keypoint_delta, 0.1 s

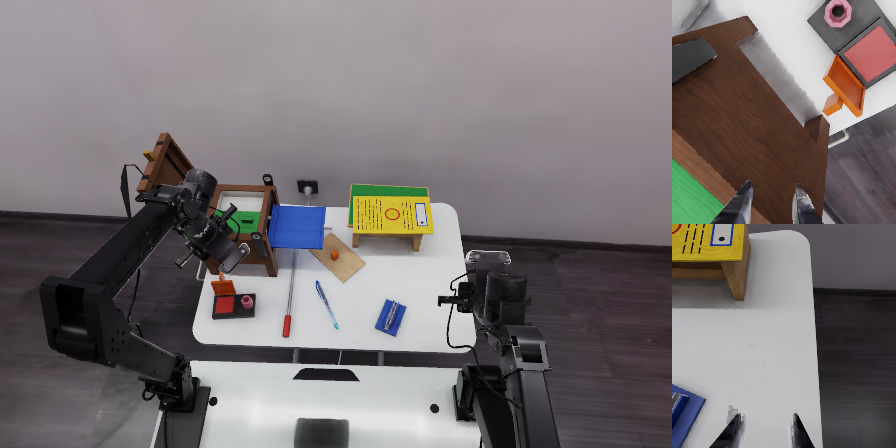R 270 778 376, 3 68 74, 100 0 -4, 22. L -286 799 493, 6 98 21, -65 20 -73, 22. Camera 1007, -2 82 57, 100 2 0

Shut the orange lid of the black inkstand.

R500500500495500500504500500 L491533492476498507502504489
